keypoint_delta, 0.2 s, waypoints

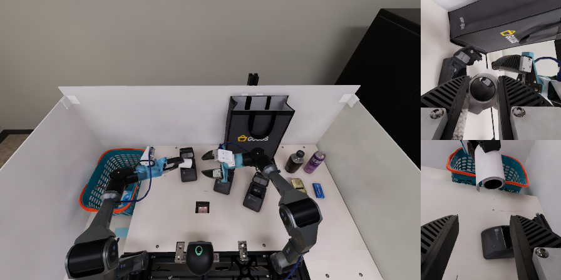R -24 686 429, -91 41 8, -1 -22 98, 54. L -133 659 425, 80 31 51, 42 -90 -11, 26. Camera 1063, 0 76 64, 100 0 0

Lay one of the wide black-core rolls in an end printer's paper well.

R499496499498498505498498496 L504501497493522496516475490
